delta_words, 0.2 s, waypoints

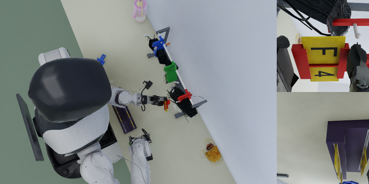R 15 1240 30, 1 96 27, -96 9 -27, 110. L 167 1173 254, 99 13 1, 13 -99 0, 59. Camera 1330, 1 97 25, 100 -1 0

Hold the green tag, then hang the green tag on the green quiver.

R left 11 down 9 near 17 tipnear 4 L tipaway 0 close 40
